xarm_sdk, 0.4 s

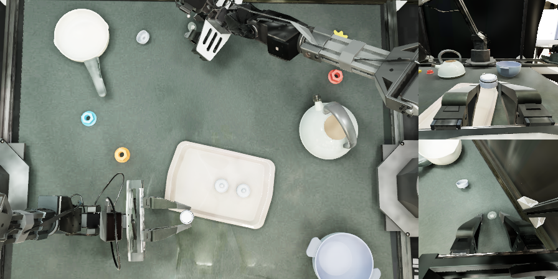R 355 29 14, 31 58 -76, 88 -47 1, 37. L -55 40 96, 1 -100 8, -100 -1 0, 24. Camera 7 17 856, 11 -3 -99, 0 -100 3
right.set_servo_cartesian([355.3, 29.4, 14.3, 179.5, -40.9, 62.4])
right.set_gripper_position(620)
left.set_servo_cartesian([-55.0, 40.2, 95.7, 0.5, -85.2, 89.9])
left.set_gripper_position(402)

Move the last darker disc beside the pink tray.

right.set_servo_cartesian([355.2, 29.2, 13.1, 179.5, -40.8, 62.5])
right.set_gripper_position(595)
left.set_servo_cartesian([-54.8, 40.2, 95.7, -0.1, -85.1, 90.4])
left.set_gripper_position(254)
